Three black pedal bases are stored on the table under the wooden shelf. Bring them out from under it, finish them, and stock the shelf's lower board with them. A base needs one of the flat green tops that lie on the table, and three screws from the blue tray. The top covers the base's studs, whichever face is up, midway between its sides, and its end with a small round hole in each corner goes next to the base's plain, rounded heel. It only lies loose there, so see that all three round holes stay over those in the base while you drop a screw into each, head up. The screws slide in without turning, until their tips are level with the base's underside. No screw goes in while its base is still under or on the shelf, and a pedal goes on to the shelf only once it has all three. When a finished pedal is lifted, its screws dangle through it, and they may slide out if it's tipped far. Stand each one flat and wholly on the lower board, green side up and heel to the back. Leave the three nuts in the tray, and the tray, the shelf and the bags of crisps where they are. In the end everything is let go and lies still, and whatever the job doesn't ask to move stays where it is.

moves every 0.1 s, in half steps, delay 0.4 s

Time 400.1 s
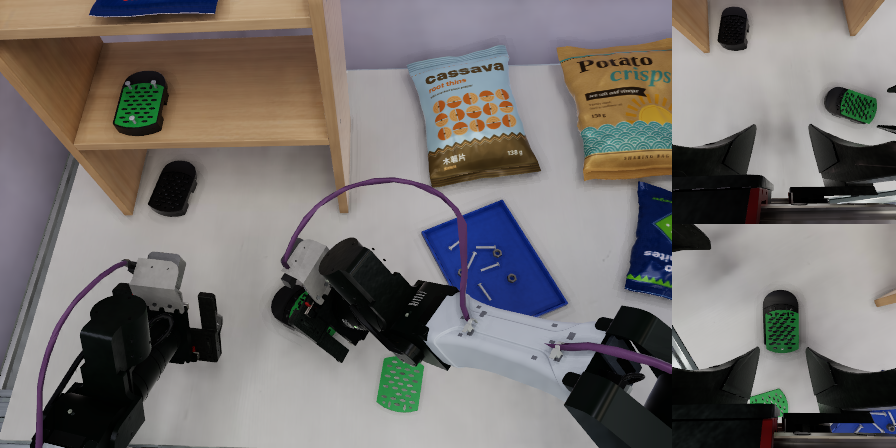C562 R485702320439572534549500587073 L433694318512555582599500486082

R472498511501498502500
R473496509
R475496508501498502500
R478500506
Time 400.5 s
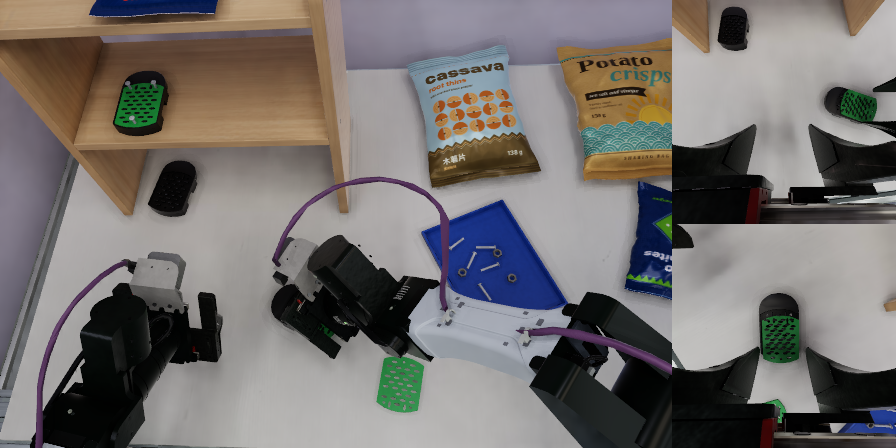C562 R482705322441573533549500587073 L433694318512555582599500486082

R480500505
R484500503
R484500503
R484500503
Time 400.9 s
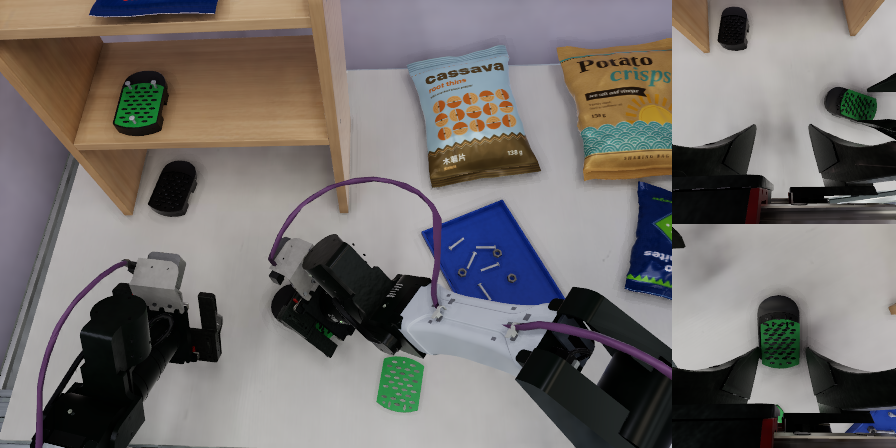C562 R481707323441574533549500587073 L433694318512555582599500486082

R484500503
R484500503
R487500502
R491500500
R496500500
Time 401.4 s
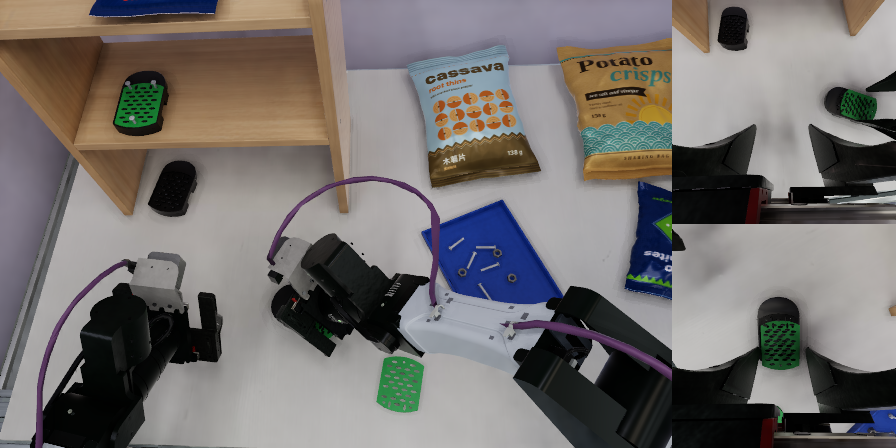C562 R480707323441574533549500587073 L433694318512555582599500486082

R496500500
hold
hold
hold
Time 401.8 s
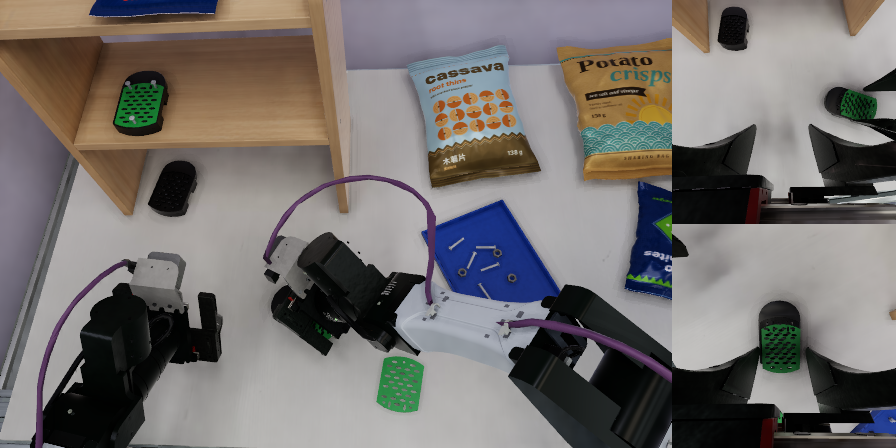C562 R479707323440573532548500588073 L433694318512555582599500486082

hold
R500500500500500500460
R500500500500500500460
R504500503499500498460
R508500503499500498460
R508500503499500498460
R508500503499500498460
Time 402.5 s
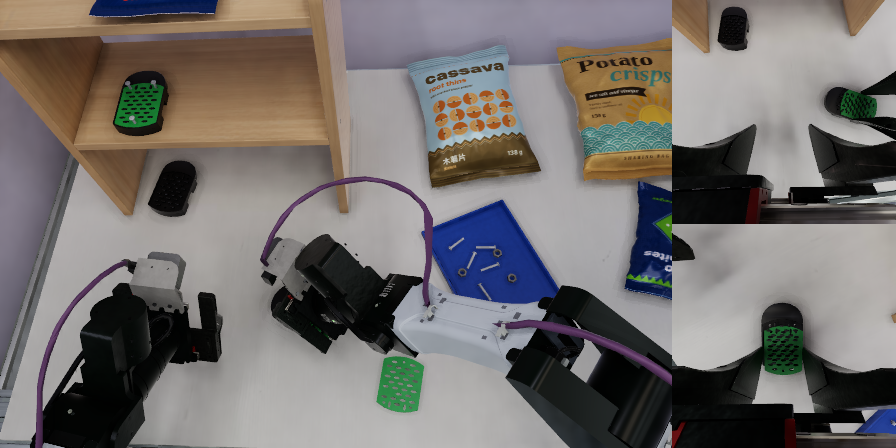C562 R478707323440573532548500588060 L433694318512555582599500486082

R505480502501500502490
R505462502504500505490
R505444502506500508490
R505426502508500512490
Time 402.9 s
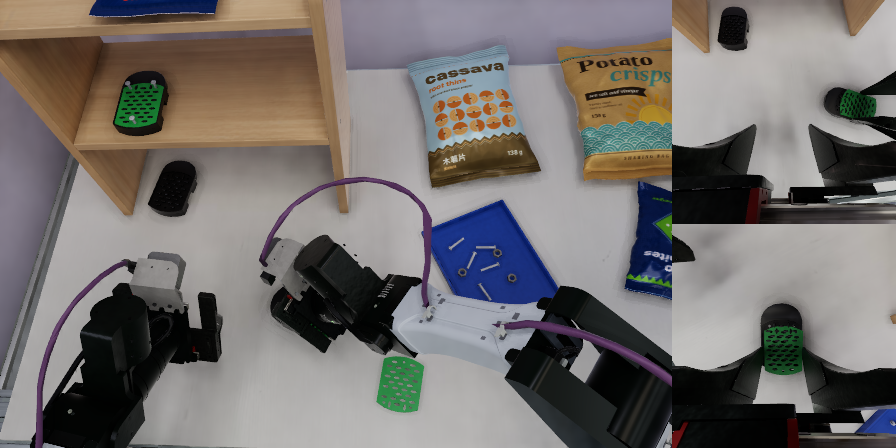C562 R477706323440573533548500588060 L433694318512555582599500486082

R505426502508500512490
R505432502508500512490
R507450501506502508490
R511466499504502505490
R511470499
R511470499
R511472499
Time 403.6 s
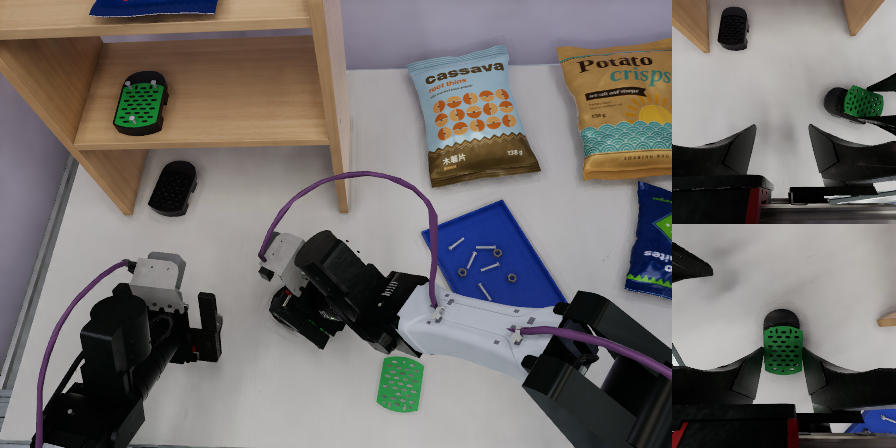C562 R477701323437570534547499588060 L433694318512555582599500486082

R509480500
R507494501
R507506501
R506512499
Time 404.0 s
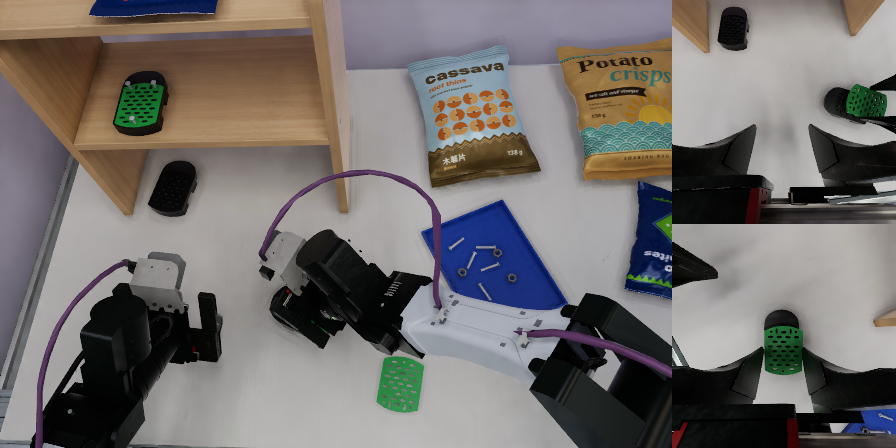C562 R477699323436569535547499588060 L433694318512555582599500486082

R503508501
R500506500
R498504501
R498504501
